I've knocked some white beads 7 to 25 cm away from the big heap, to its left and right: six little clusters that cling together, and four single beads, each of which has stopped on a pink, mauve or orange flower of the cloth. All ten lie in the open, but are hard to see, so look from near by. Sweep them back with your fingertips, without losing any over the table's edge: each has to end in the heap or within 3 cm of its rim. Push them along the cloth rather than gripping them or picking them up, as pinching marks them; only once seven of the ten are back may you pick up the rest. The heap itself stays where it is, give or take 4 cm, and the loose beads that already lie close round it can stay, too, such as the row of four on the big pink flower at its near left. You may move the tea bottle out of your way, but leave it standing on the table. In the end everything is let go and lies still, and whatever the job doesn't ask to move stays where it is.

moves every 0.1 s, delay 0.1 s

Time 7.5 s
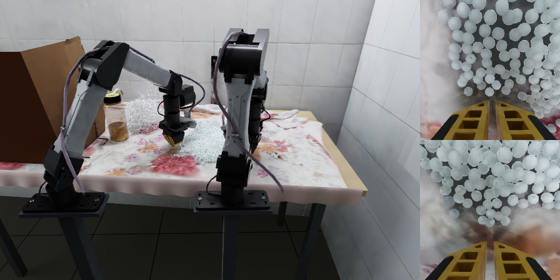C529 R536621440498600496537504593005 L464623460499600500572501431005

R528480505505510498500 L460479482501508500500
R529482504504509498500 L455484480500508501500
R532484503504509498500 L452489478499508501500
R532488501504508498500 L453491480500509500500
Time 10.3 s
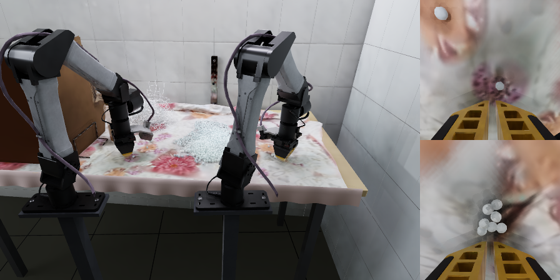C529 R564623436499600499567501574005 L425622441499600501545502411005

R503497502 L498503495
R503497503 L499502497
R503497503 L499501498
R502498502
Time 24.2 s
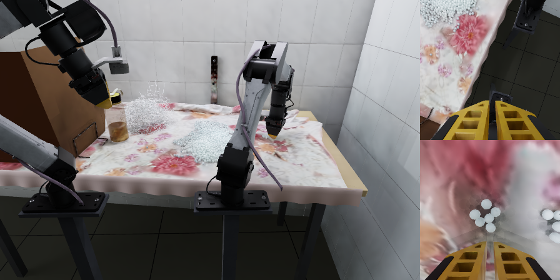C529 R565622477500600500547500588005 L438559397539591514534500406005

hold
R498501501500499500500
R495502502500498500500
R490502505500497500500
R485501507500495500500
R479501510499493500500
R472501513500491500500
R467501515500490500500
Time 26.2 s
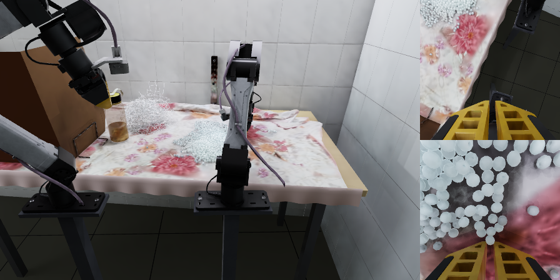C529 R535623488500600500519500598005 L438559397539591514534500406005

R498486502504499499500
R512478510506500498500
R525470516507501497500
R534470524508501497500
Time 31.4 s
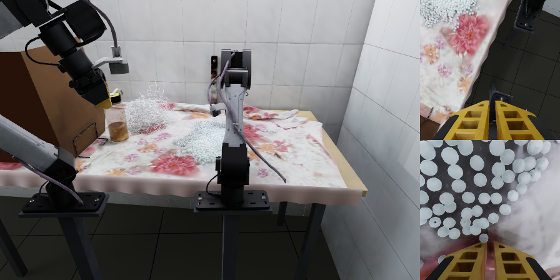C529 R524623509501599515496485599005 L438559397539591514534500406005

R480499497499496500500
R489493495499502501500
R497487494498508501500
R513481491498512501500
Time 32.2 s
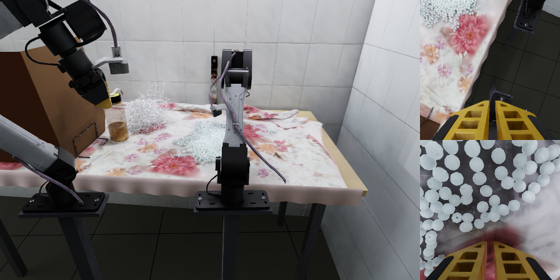C529 R529623504501600507507493600005 L438559397539591514534500406005

R534466494505512500500
R537466492506512500500
R538469489505512500500
R536474487503511500500
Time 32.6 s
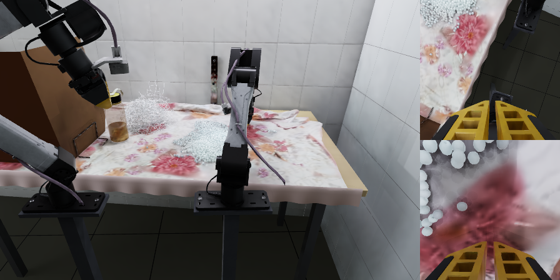C529 R542620501502600508518492598005 L438559397539591514534500406005

R535479485502512500500
R535482484502512500500
R534482486502511500500
R535484484502511500500
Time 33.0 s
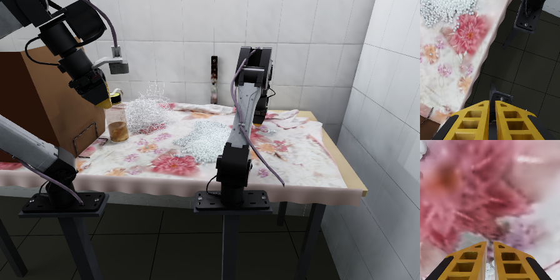C529 R553619497502600507529493596005 L438559397539591514534500406005

R536486485502511500500
R534488487502511500500
R521487492502507499500
R516491495502507499500
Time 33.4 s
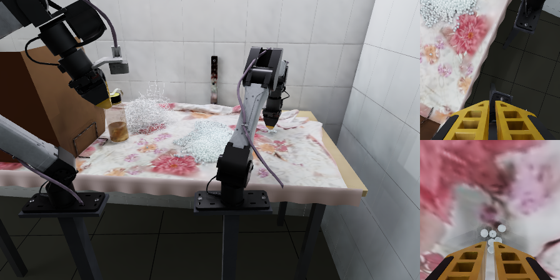C529 R566619492502600506539494592005 L438559397539591514534500406005

R515494497502507499500
R516497497502507500500
R517499496501508500500
R514500497501507500500
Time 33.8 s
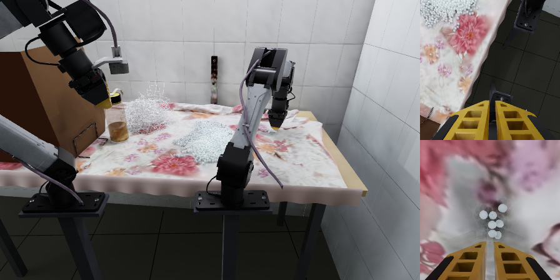C529 R572619489502600505545494589005 L438559397539591514534500406005

R509500501501505500500
R506500502501504499500
R505501503502503499500
R505503503502503499500
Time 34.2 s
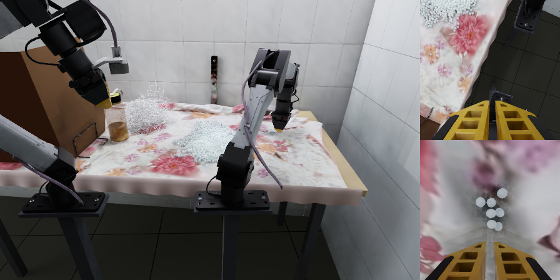C529 R574621488502600505547494588005 L438559397539591514534500406005

R505505500
R503507497
R501507497
R499505497
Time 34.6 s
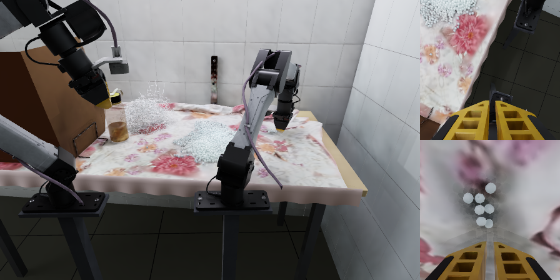C529 R576621489504600508548491587005 L438559397539591514534500406005

R498505496
R498504497
R498504496
R498504497
R498503497
R499501499
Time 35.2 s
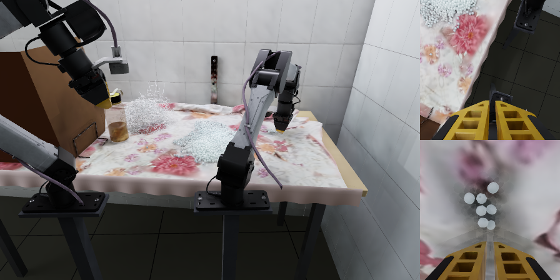C529 R575622489503600507549492587005 L438559397539591514534500406005

R499501499
hold
hold
hold
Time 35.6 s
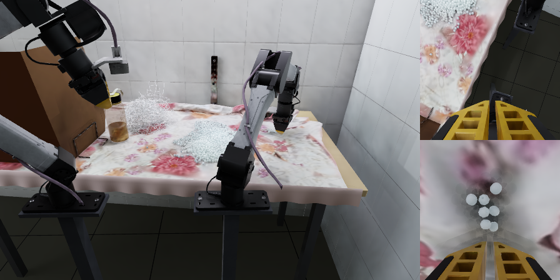C529 R575623488503600506550493587005 L438559397539591514534500406005

hold
R498499502
R495499503500498500500
R490499506500497500500
R485499509500495500500
R479499512500494500500
R472499515500492500500
R466499518500490500500
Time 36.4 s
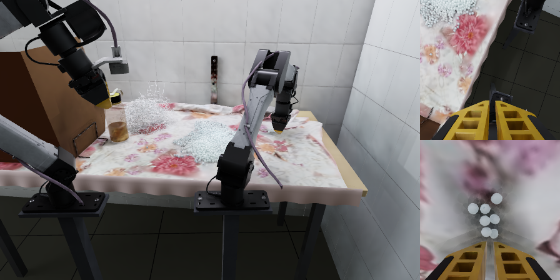C529 R571623490503600506547493588005 L438559397539591514534500406005

R464499518500490500500
R463499517500490500500
R462499516500490500500
R462499515500490500500
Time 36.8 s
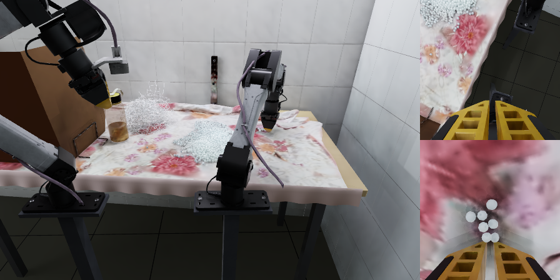C529 R561623495502600506538493592005 L438559397539591514534500406005

R462499514500490500500
R461499513500490500500
R461499512500490500500
R461499511500490500500
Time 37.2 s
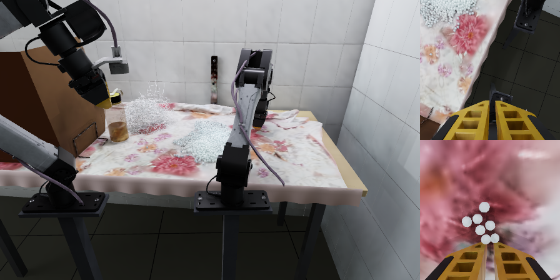C529 R550623499502600507529493595005 L438559397539591514534500406005

R461499511500490500500
R461499509500490500500
R460499509500490500500
R462499507500490500500
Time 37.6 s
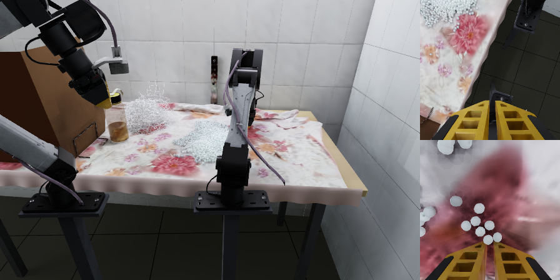C529 R537623502501600507519493598005 L438559397539591514534500406005

R465499506500491500500
R470499505500492500500
R474499504500493500500
R480499503500494500500
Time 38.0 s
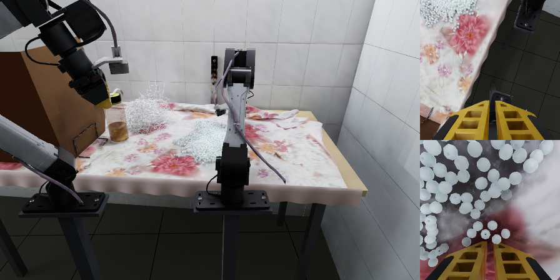C529 R529623503500600507512493599005 L438559397539591514534500406005

R483499503500495500500
R489494502500505500500
R491489501500513501500
R489480499500520501500
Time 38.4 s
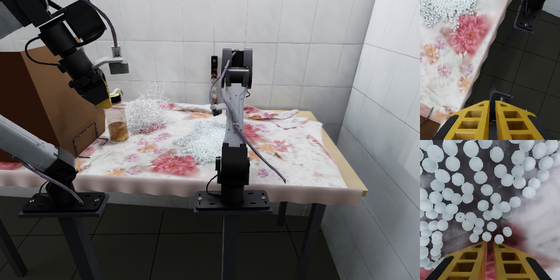C529 R526623503500600506514494599005 L438559397539591514534500406005

R486471499502524501500
R477464498503526500500
R470457494505527500500
R464452492507527499500
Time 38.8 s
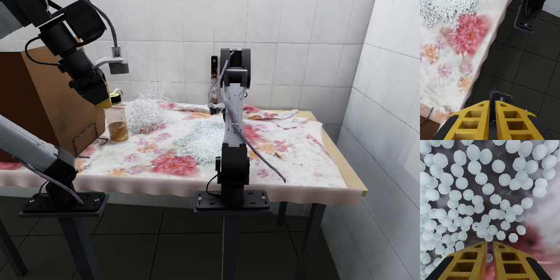C529 R520621499500600500538500593005 L438559397539591514534500406005

R462452487507528499500
R473464489505521499500
R474473486503521499500
R472477483502523499500
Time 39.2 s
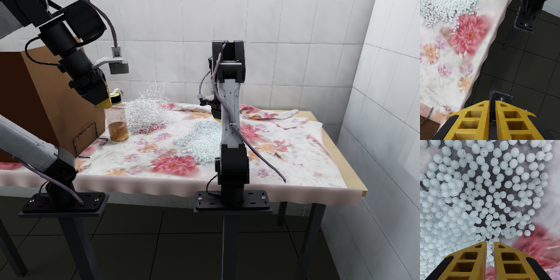C529 R510613495500600503558498582005 L438559397539591514534500406005

R477477486502518499500
R471474486504519499500
R469473484504522499500
R475476486504518499500
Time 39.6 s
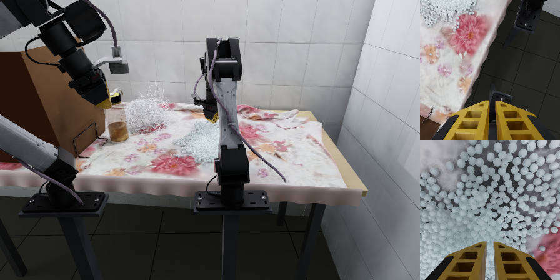C529 R501611490500600501573499569005 L438559397539591514534500406005

R472477486504520499500
R470478483504522499500
R476480486504518499500
R472479485504519500500
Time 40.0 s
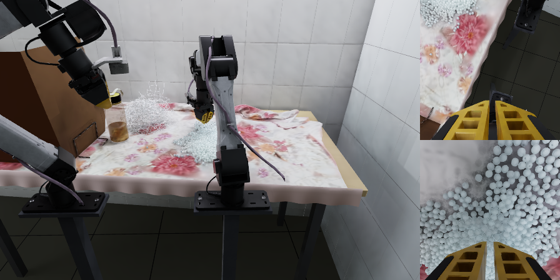C529 R492610485501600500583499556005 L438559397539591514534500406005

R470480483504522500500
R476481486504518500500
R472482484504520500500
R469482483504522500500
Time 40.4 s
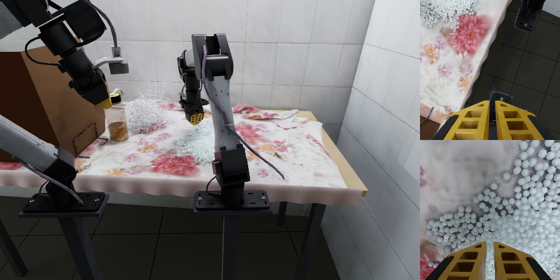C529 R483609480501600499592499538005 L438559397539591514534500406005

R475483487504518500500
R471483485504520500500
R470484483504522500500
R476484485504519500500
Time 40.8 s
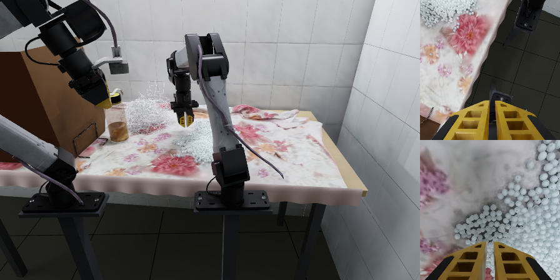C529 R473609475502600498598499519005 L438559397539591514534500406005

R472485483504520501500
R470486483504522501500
R475485486504518501500
R471487484504520501500
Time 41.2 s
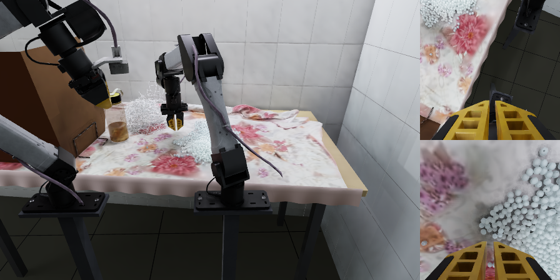C529 R464610469503600497600498501005 L438559397539591514534500406005

R468489483504522502500
R474489486504518501500
R471493485503520502500
R469497485503522502500
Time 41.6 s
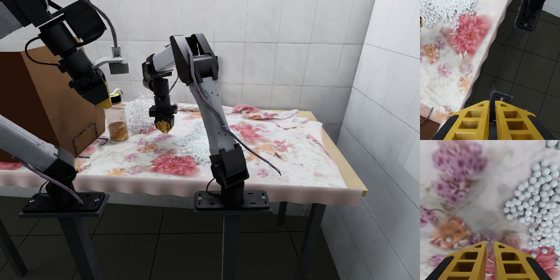C529 R457610464503600498599497485005 L438559397539591514534500406005

R474497488502518502500
R471502485501519501500
R468508484501522501500
R473507488501518501500
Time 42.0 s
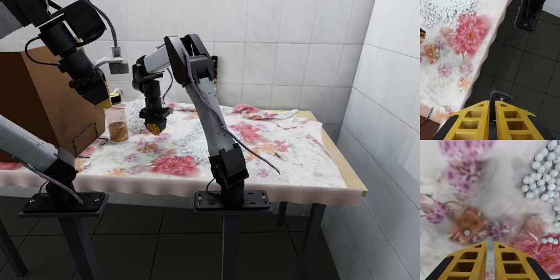C529 R448611459501600498593498464005 L438559397539591514534500406005

R474509488501518501500
R477509491501518501500
R478511491501518500500
R483508492501513500500
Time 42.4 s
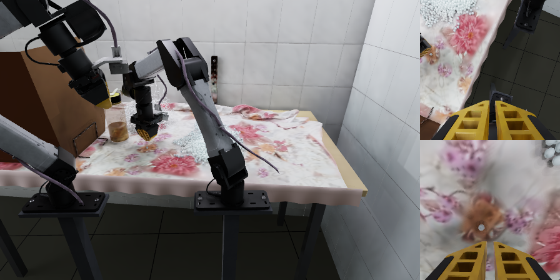C529 R442615456501600498586499450005 L438559397539591514534500406005

R486507495501512501500
R489507497501512501500
R491509495501512500500
R492510493500510499500
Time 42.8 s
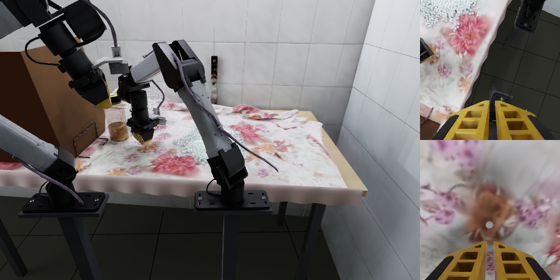C529 R438618455499600499579500438005 L438559397539591514534500406005

R493509493500509499500
R494509495500506499500
R496509496500503499500
R497510496
